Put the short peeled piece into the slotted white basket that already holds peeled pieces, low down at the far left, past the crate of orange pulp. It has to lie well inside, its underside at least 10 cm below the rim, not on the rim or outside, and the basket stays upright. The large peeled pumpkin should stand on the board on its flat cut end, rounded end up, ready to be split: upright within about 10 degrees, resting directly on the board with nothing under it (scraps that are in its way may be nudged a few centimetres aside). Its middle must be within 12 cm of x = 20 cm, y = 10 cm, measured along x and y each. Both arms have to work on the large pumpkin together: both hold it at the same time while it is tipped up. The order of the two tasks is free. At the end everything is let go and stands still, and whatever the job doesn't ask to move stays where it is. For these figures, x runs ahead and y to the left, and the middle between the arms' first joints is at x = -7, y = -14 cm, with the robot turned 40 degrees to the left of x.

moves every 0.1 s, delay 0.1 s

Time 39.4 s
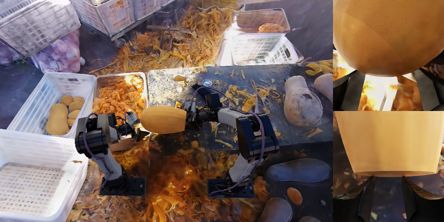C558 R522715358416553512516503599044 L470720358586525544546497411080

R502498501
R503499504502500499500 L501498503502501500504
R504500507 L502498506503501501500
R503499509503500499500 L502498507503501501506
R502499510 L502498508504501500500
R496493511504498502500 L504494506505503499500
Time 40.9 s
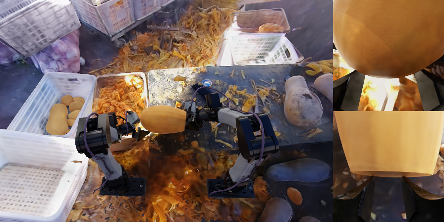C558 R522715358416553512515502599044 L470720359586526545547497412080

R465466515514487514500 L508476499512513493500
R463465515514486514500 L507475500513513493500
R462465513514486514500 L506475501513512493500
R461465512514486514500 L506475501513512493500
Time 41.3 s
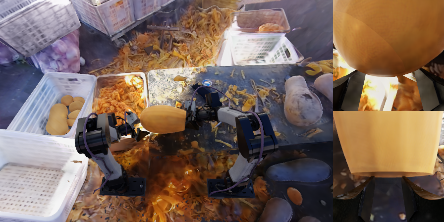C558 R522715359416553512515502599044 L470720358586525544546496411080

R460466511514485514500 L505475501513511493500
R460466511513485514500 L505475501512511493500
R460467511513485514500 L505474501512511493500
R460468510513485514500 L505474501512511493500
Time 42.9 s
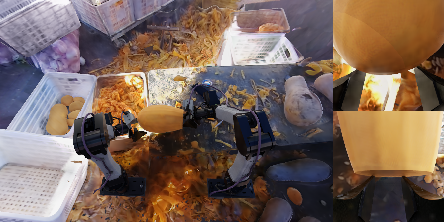C558 R519714361415551509511501599044 L466719358587525543545497411080

R501498499 L502498500
R503501502500500499500 L502497504503501500504
R504504504499501497500 L502497509504500500500
R503504506499501496500 L503497510504501500507
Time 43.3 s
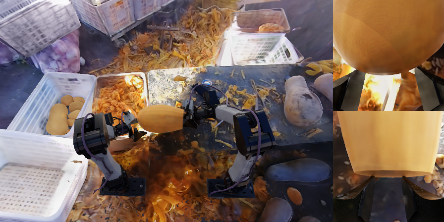C558 R519714361415551509510500599044 L466719359586525544546497411082

R502504508499501496500 L504497509504501499500
R496498509501499500500 L506493507506504498500
R490492510503497503500 L507489505508506496500
R485487509505495506500 L508485504510508495493
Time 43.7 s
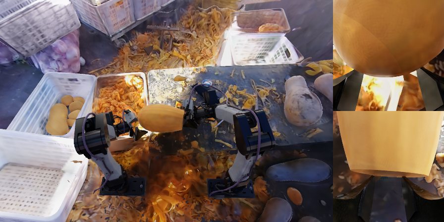C558 R519714361415552508511501599044 L467719360586525545547498412086

R480482509507493508500 L510481504512509494493
R475477509508491510500 L511478503513511494494
R471473508509490512500 L513475501514513493500
R470473508509489512500 L512476500514513493500
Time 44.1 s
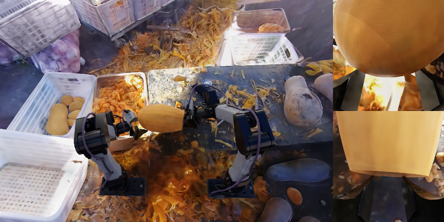C558 R520714361415552508511502599044 L467718361586525545547498412081

R469473508509489512500 L511476499514512493500
R466472508510489513500 L510475499514513492500
R464471507510488513500 L509475498514513492500
R462470507511487514500 L508474498514513492500
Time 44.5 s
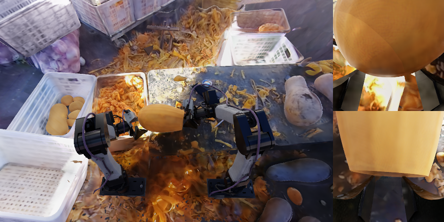C558 R520714361415552508511502599044 L467718361586525545547498412080

R460469507511487514500 L507473498514513491500
R459469506511486514500 L507472499514513491500
R458470505511486514500 L507471500514512491500
R458470504510486514500 L506470501514512491500
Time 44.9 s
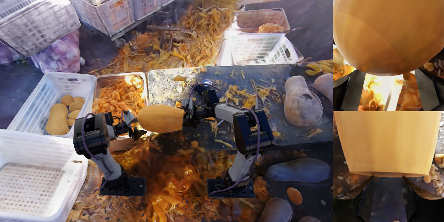C558 R519714362415552508511501599044 L466719359586524544546498411080

R457471502510486514500 L506470502514511491500
R456471502510486514500 L505470502514511491500
R456471501509485514500 L504469502515511491500
R456472500509485514500 L504469503515510490500
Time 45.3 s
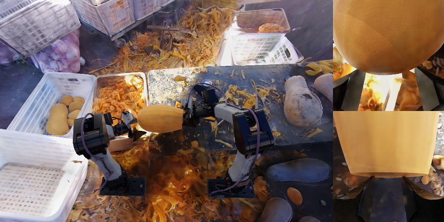C558 R518714363415553509511500599044 L465719358587524544546497411080

R456472498509485515500 L504469503515510490500
R456473497508485514500 L505469503515510490500
R456473497508485514500 L504469503514510490500
R460477497507487512500 L503472504513509491500
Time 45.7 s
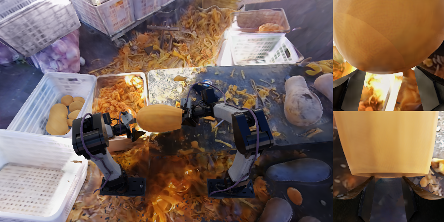C558 R517713363415552509510499600044 L464719358587524544546498411080

R463480498506488510500 L503475504512508492500
R474490498503492506500 L501484504509505495507
R484500499500496501500 L498493505505502498507
R491505497498497498500 L497498503503501499505
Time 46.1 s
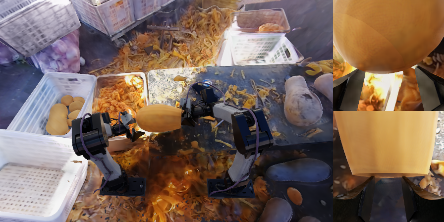C558 R516713363415552509509498600044 L463719358587524543545498411084

R498511496496499496500 L495503502501500501500
R507507497497499496500 L492502503
R515503498497499497500 L489500504502500500500
R514502499497499498500 L490499504
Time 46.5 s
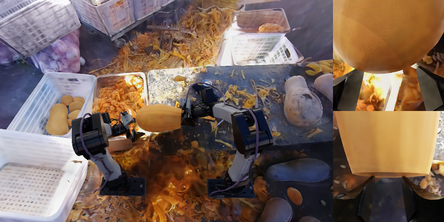C558 R517714363416553508508498600044 L463719358587525543544499410086

R511500501 L492500504
R505499502 L494501503
R502498502 L494501503
R502499502 L494501503
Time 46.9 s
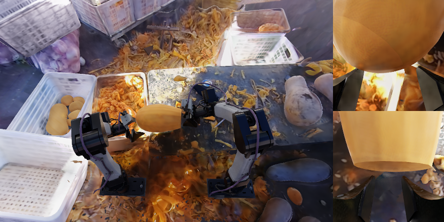C558 R519714362416554507507499600044 L463719358587525542543502410086

R502499502 L494501503
R502500502 L495502502
R502502500 L497505499497499498500
R501502499 L498507495495499499500
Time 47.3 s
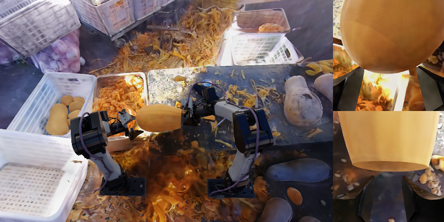C558 R519714363416554506507499600044 L462717360588522543543504410086

L499506496496499500500
L499503498497499500500
L499502500
L499502500
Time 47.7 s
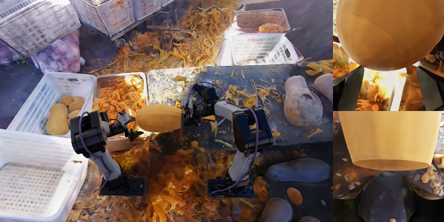C558 R520714362416554506507501600044 L462718359588522542543501410086

L499502500
L499502500
L499502500
L499502500
L499502500
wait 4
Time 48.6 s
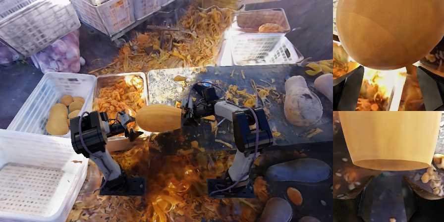C558 R520714362416554506507501600044 L461719359587523543544500410086

hold
R504485497500501496513
R508470494499502493513
R505448499504503491526
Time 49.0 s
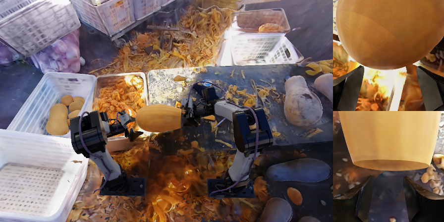C558 R520713362417555505507502600053 L461719359587523543544500410086

R502430504510504490519
R481436505513505491518
R459452500511505492508
R444478491506504492507
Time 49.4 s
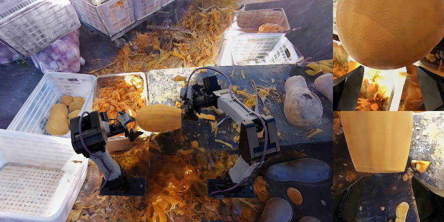C558 R516693366419558512508490599080 L461719359587523543544500410086

R441489493505505493500
R446490501508506495500 L499500502501500501500
R449491507510505497500 L498499504
R466503513509505499500 L502501508501498501500
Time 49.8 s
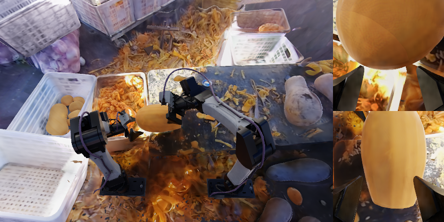C558 R497690358423563509503489599085 L461719359587523543544500410086

R481512516508505500500 L505502512
R493516517506505500500 L509503510500499501500
R498520515505505499500 L513505505
R501523507502504497488 L514500500501503498492
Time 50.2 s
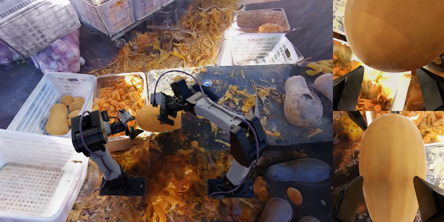C558 R489692359423562511502486599085 L461719362586524545546499411086

R503523502500504496488 L514495496502505496492
R505523499498504496492 L513489497505505497494
R508526495496503496500 L514485496507506497500
R512525495496503497500 L515481496509507498500
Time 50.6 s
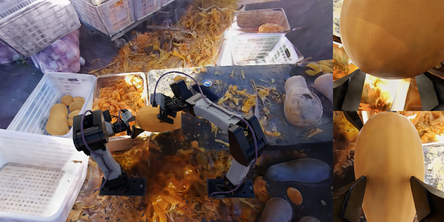C558 R489693361422562513503484599073 L463720362587523544545498411079

R515525494496503497500 L516476497511507499500
R519524492496504498500 L520467497514509500500
R523524492495505497500 L525458496518511499500
R530521491495505497500 L532444495521514499500
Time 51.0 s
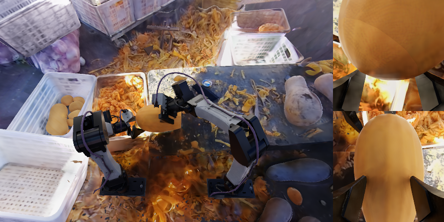C558 R490693361420558513504483599073 L464719362586525545546500411079

R534517491494506497500 L538433493524518498500
R536513489494506498500 L540430493523517501500
R534507487494504500500 L540432492520515503500
R534505487495503501500 L543435492518515505500
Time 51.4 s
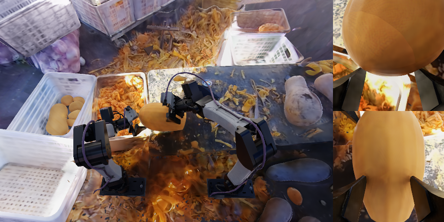C558 R498693361419556516509485599073 L467710362584529545544511411079

R536502487495503502500 L547431493519516506500
R537499487495503503500 L552427495520518506500
R535496488497502504500 L555424496521519506500
R534496488498500506500 L558426497521520505500
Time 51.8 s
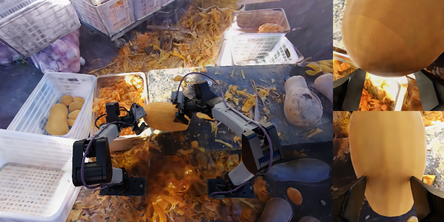C558 R508692360417553517514490599073 L473703361578543546542519411079

R532496488499499507500 L559430496520520505500
R532499488500499508500 L561436495519520505500
R531500487500499509500 L562440493517520504500
R529502487500498509500 L563446492516520503500
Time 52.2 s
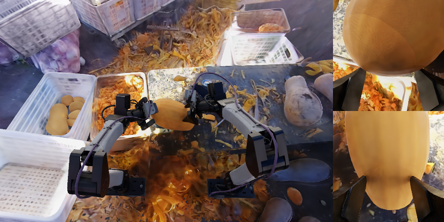C558 R520691360414547518517494598073 L482694362572553544533530410079

R527503487500498509500 L564451491514521502500
R524504487500498509500 L565458491513521501500
R523507487500497509500 L565465490511521501500
R519509487500497510500 L565474490508521501500
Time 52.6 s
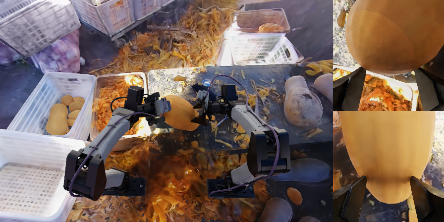C558 R530692360410540520520496598073 L493684362570558542521540411079

R515511486499496511500 L563482490506520501500
R510513486498495511500 L558490489504519501500
R506513485497495511500 L552499487502517503500
R500512485498494510500 L546505487500515503500
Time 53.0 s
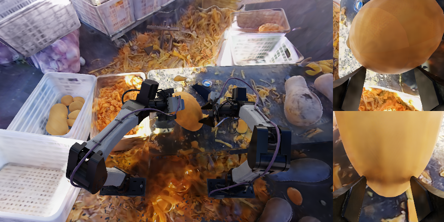C558 R539694360408532523524498597073 L507676363573557538508547412079

R497511486498494510500 L543509486499514504500
R494511487498494508500 L539512486498513504500
R492510488497494507500 L536513486498512504500
R492512490498495503500 L528515487497510503500
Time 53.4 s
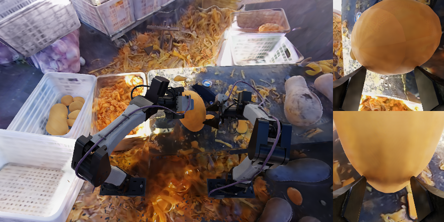C558 R545696360407526525526501597073 L515673363574558533501549413079

R493514493498496499500 L521515489498508502500
R493514493499496497500 L515517489497507502500
R495515493499496495500 L512517489497506503500
R500514490498495496504 L503514485496506503505
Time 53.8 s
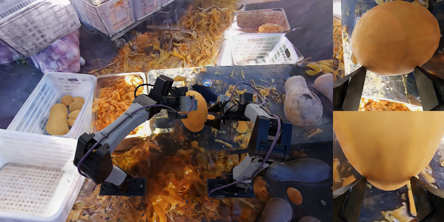C558 R546698360407526525526502596074 L518672362574559532498550413079

R504512486498495496500 L493512481496506503505
R513508486496497496510 L479507480496503503507
R523501488497499495507 L468498481498501501500
R533488491496505495507 L458487484502497499500
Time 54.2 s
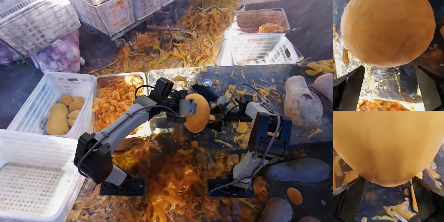C558 R549701358407530522524503597082 L516677358572564526494543410085

R540477494497510494500 L455479486505495497500
R535471497500511494500 L464481487506496497500
R528471495501510494500 L472486490505497498500
R514480491499506495500 L486492493504500498500
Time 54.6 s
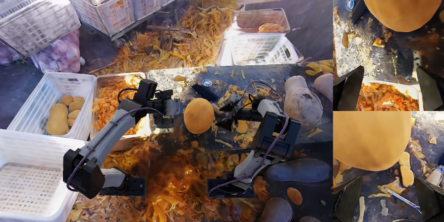C558 R563696360412534533535501594086 L501673356570563533502544410086

R506489490497503496500 L494495494503501499500
R500497489495501497500 L500496495504502499500
R499498489495500498500 L501495495504503499500
R499497489495500498500 L502494496505503498500
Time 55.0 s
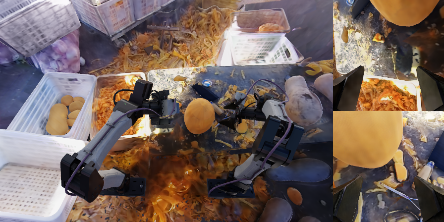C558 R565693360414535537539498592086 L498673356570563534504544410086

R498497490496500498500 L502492496505503498500
R499497492497500498500 L502492498505502498500
R499497494 L503492500504502498500
R499500496 L503495501503501499500
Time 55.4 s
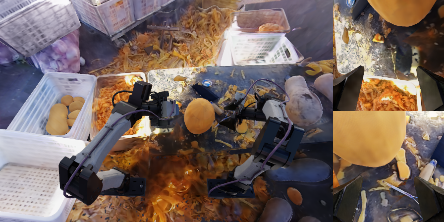C558 R565692358414537536539500592086 L498672354570562534503545411086

R499501498 L503498502
L502498502
L500499502
hold
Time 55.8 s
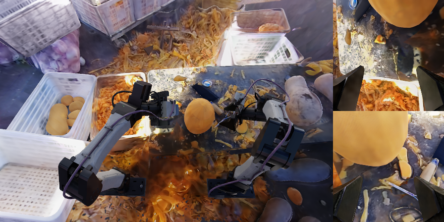C558 R565692357415538536539501592087 L498671355571561535503547412086

hold
hold
hold
R500513503503502499495
R500526507506503498495
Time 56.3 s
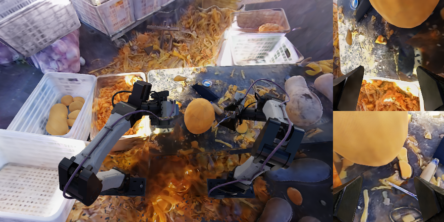C558 R565692357415538536539502592086 L499671355571561535503547412086

R499539505507504498489
R499543507509504498492
R494542505510502500489
R490539505511500502493
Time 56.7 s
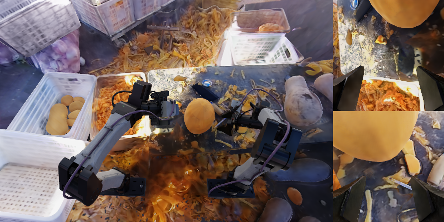C558 R564704354416538538543504590074 L499671355571561535503547412086

R483531506511495506494
R477525507510491511500
R478519511509490512500
R481513513509491511500
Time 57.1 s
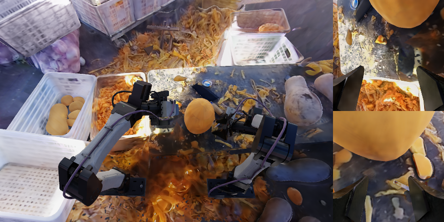C558 R559714353413533536539504592067 L499671355571561535503547412086

R483506518509494508500
R484501522509497505500
R482500517507499504500
R482501510505499504500
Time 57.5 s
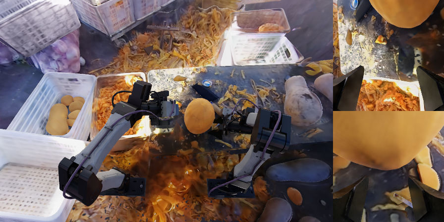C558 R554717356409528531533503594067 L499671355571561535503547412086

R481497500502498507500
R481491497502497509500
R481488494501496510500
R481487491501495511500
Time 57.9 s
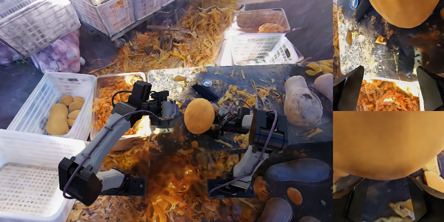C558 R549718355408525530532507594067 L499671355571561535503547412086

R481487491501495511500
R478486489500494512500
R476486488500494512500
R474486488501493512500
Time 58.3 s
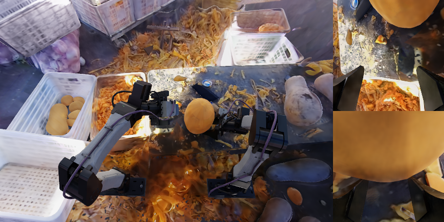C558 R548718355408525530533509594067 L498671355571561535503547412086

R471486487501492512500
R469486486501491512500
R468486484501491513500
R469483481500490514500
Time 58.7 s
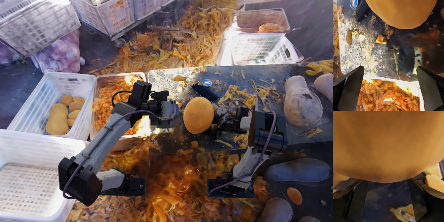C558 R547719355408525531533507594067 L498671355571561535503547412086

R467483480499489515500
R466483479499488514500
R467484478499489515500
R467484478499488514500
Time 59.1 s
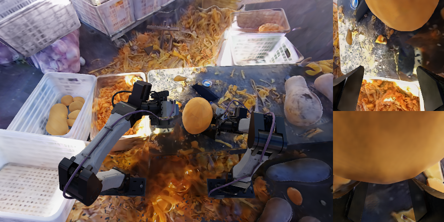C558 R545718355408525531534507594067 L498671355571561535503547412086

R467484477499488514500
R466483477499487514500
R467484477500487514500
R467484477500487513500
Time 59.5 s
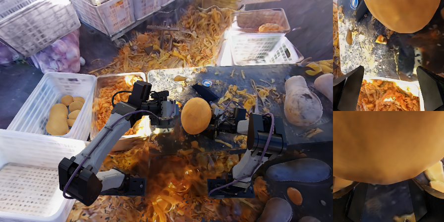C558 R543719355408525531534507594067 L498671355571561535503547412086

R467484476501486513500
R467484476501486513500
R467484476501486513500
R467484476501486512500
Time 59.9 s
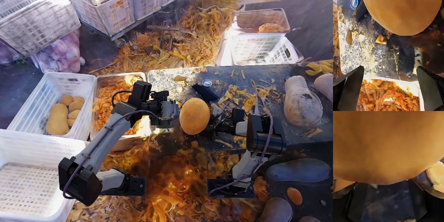C558 R541719355408525531534507594067 L498671355571561535503547412086

R467484476501485512500
R467484476501485512500
R468484476501485512500
R468484476502485512500
